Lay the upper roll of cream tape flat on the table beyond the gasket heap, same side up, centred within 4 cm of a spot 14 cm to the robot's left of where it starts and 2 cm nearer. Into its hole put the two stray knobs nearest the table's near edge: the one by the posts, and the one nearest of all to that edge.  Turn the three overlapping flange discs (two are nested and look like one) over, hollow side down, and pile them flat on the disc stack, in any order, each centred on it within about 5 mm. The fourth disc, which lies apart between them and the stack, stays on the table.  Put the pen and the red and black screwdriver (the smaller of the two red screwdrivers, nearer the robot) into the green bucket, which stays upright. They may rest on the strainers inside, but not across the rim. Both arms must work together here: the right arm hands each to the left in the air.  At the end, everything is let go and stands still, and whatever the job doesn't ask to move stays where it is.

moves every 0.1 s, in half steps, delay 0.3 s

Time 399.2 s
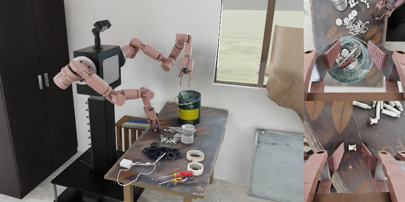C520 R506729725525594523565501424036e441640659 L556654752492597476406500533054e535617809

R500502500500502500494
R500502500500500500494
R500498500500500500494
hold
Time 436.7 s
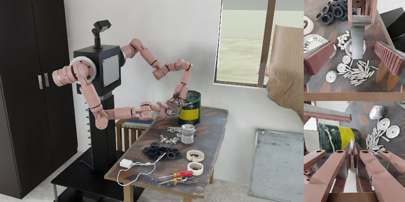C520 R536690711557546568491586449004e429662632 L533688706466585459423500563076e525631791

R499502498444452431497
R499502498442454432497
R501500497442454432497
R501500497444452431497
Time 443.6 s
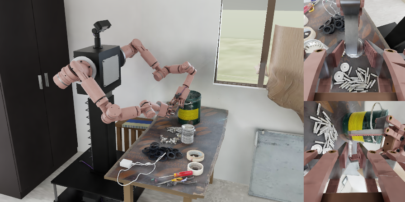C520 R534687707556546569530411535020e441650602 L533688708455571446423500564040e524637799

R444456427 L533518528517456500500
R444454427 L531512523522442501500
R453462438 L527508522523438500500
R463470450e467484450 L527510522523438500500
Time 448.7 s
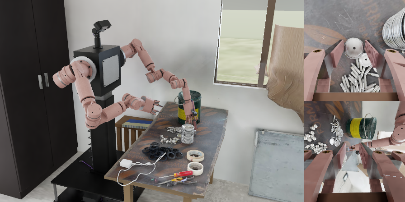C520 R513670682556546569529411536027e427642573 L571720710521595479430500429049e514637779

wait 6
L500498500500500500510
L499494498500500500510
L498484501500500500508
L497474503
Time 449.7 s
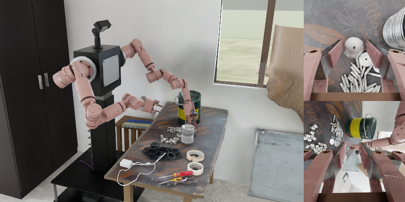C520 R513670682556546569529411536027e427642573 L571720710521596479430500429049e514637779

L488468502500514500500
L482466504500526500500
L470480504501544502500
L459496504503562501500
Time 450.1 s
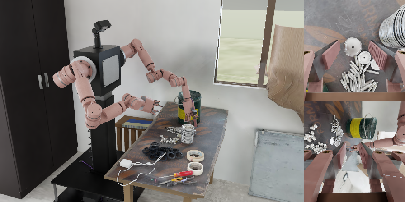C520 R513670682556546569529411536027e427642573 L570715709521595479427501432057e515637780

L460500506504566501500
L460500506504566501500
L459498504503568501500
L459498504503568501500
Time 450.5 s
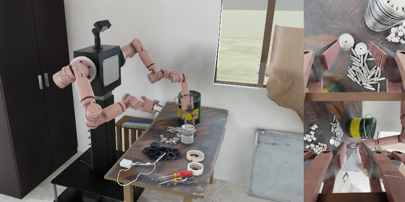C520 R513670682556546569529411536027e427642573 L563712710512596475408501462057e517639785

L461500503503562501496
L460502501503560501500
L471526489502540499500
L479548478502520499500
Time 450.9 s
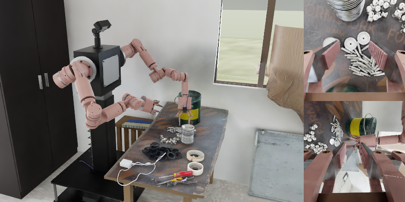C520 R513670682556546569529411536027e427642573 L553713711497597474401501513057e520636786

L483544481501510502500
L490530484
L497516491
L497504497
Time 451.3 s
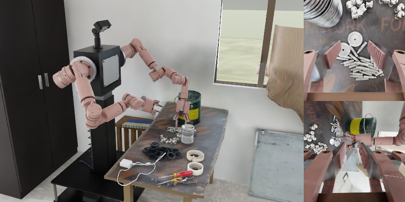C520 R513670682556546569529411536027e427642573 L547720708491597478408500538054e519633781

hold
hold
hold
hold
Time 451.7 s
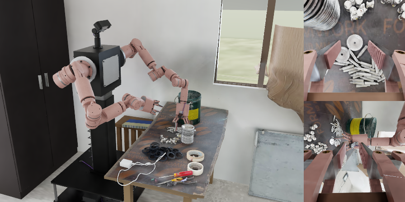C520 R513670682556546569529411536027e427642573 L547722707491597478408500538054e518631778

L499504496500498500500
L495512493500496500500
L493524487500494500500
L492532484500492500500
L492526490
L497520497
L501512504
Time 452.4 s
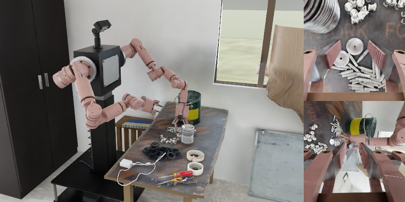C520 R513670682556546569529411536027e427642573 L546726705491597477406500535054e516631776

L503504508
L503502508
hold
hold
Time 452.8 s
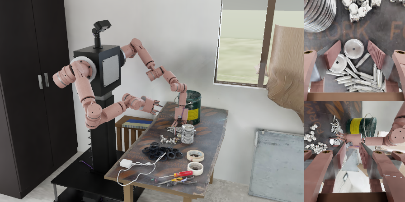C520 R513670682556546569529411536027e427642573 L546729705492597477406500534054e515631774

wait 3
L501502502
L501504504
L501504502
L500504500
L500504500
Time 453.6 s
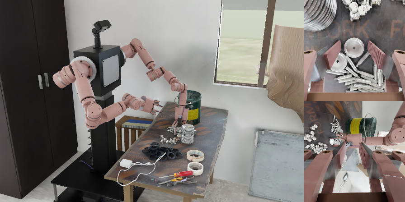C520 R513670682556546569529411536027e427642573 L546730706492597477406500534054e515631775

L500506500
L500500500
L500500500
L493512505
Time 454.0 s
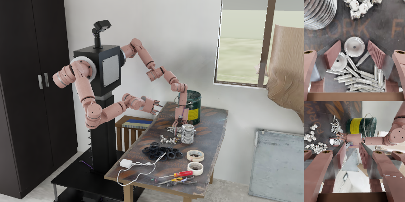C520 R513670682556546569529411536027e427642573 L546730706492597477406500533054e515631775

L497506503
L500500500
L498498501
L499496503
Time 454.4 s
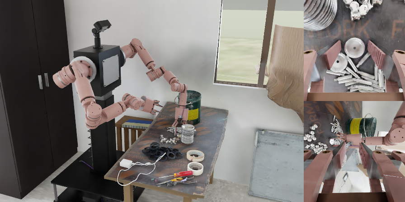C520 R513670682556546569529411536027e427642573 L546730705492597476406500534054e515631775

hold
hold
L500498500
L500498500500498500482
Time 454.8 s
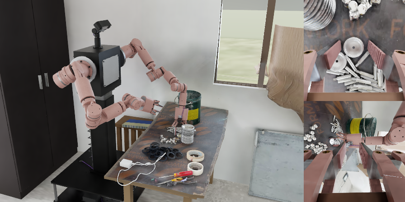C520 R513670682556546569529411536027e427642573 L546730706492597477406500534054e515632776

L500500500500498500482
L500500500500500500488
hold
hold
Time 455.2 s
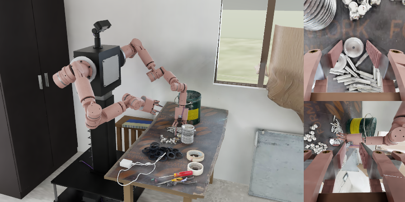C520 R513670682556546569529411536027e427642573 L546729706492597476406500533044e515632776

hold
L500500500500500500506
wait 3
L500490500
L500480500
L492452507
L482426515
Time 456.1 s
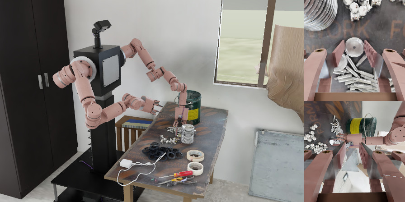C520 R513670682556546569529411536027e427642573 L546729706492597477406500533040e516633778

R506506506 L476412515491508505500
R514512514 L474406509484514508500
R524522532 L475404501468524518500
R535532545 L471404489456534524500
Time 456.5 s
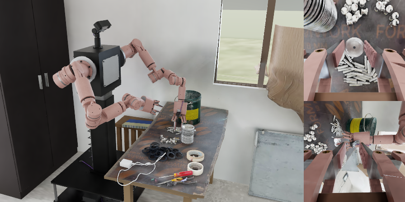C520 R513670682556546569530411536027e428642574 L543717708490597476406499534040e518636784

R540536552 L479416488459530523500
R540538554 L481428488463528522500
R533530545 L488450491476518515500
R525522536 L496470495486508507500
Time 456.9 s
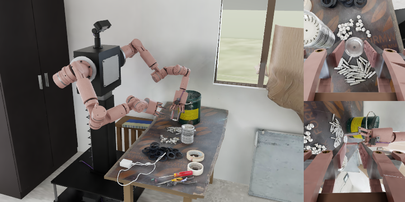C520 R519677689556547568530412536027e431646581 L536698707471586457415498553040e523637794

R517516524 L497486497492504503500
R510510516
R505504507
hold
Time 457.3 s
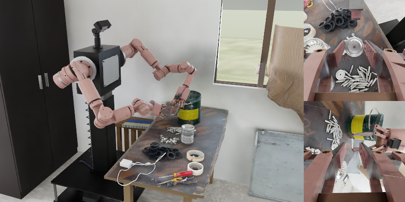C520 R526683697556547568530412536027e435650591 L533689706458575449423500563040e525634795

hold
hold
R507506508
R514510516
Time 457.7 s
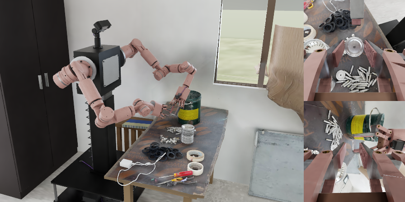C520 R527684698556547568530412536027e436650593 L533688706457574448423500564040e525634795

R521516529500500500496
R527520535
R525520536501500502495
R525520534
R521518529
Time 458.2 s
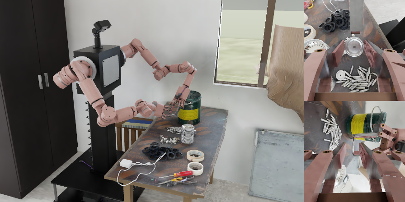C520 R530686702556547568530412536025e438651598 L533688706457574448423500564040e525634795

R517514524
R512508515
R506504511
R504502505500500500478
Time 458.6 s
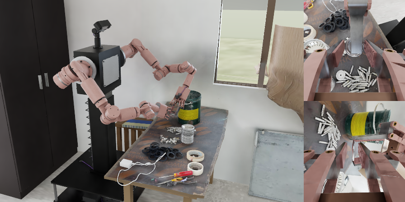C520 R535691709556547568531412536022e441651606 L533688706457574448423500564040e525634795

R501500502500500500478
R500500500500500500489
hold
hold
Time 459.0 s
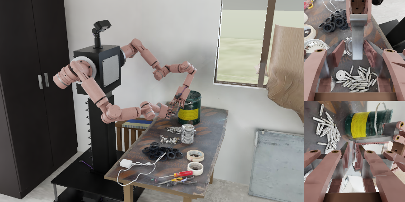C520 R536692710556547568531412536003e441651609 L533688706457574448423500564040e525634795

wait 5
L500500500500500500537
L500500500500500500537
L500502500500500500528
L500500500500500500509
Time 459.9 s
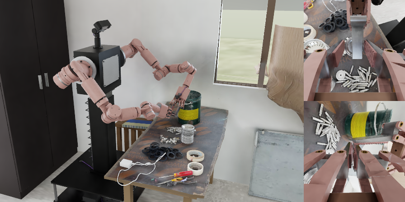C520 R536692710556547568531412536003e442651609 L533688706457574448423500564049e525634795

hold
hold
hold
R500500500508508510498
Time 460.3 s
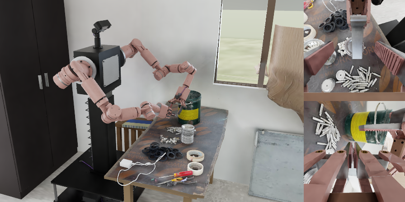C520 R536692710556547568531412536003e441651609 L533688706457574448423500564076e525634795

R500500500517514519498
R500500500533528539498
R498502501549540559498
R500500500555544565498
R500500500556548569498
R498500501556548569498
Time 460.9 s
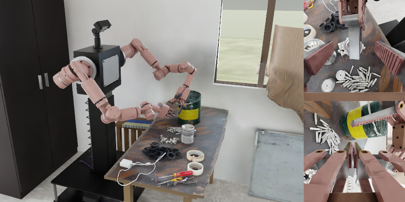C520 R537691710556547568555417512003e440653610 L533688706457574448423500564076e525634795

R499498503556548567498e472528542
R500500500556548569498e473526548
R501500502558548568498
R499500503558548568498
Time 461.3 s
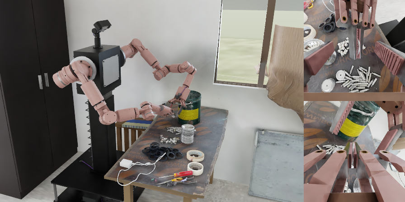C520 R537691710556547568582462458003e436657616 L533688706457574448423500564076e525634795

R499498503558548568498
R500498500558548568498
R500500500558548568498
R501500502556546567498
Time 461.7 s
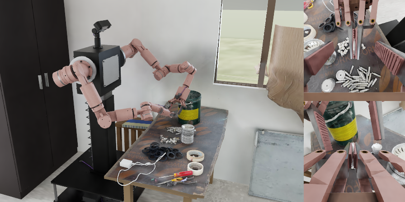C520 R537691710556547568557538427003e431661627 L533688706457574448423500564076e525634795

R499500503555544565498
R499498503545538554498
R500500500537530544498
R501498502525520529498 L500502500495500504492
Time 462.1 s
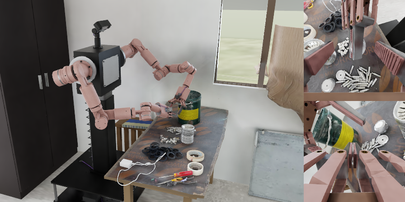C520 R537691710556547568507580440003e428662636 L533688706457574448423500564076e525634795

R501498502514512516498e496496525 L500504500490500508492
R499498503506504506498 L500502500496500506494
R500500500
hold
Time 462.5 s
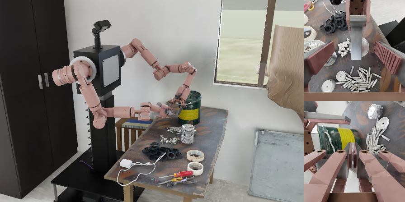C520 R537691710557546568472589463003e426662643 L533688706455571446423501564069e525634795

hold
hold
L498500501
L494500502
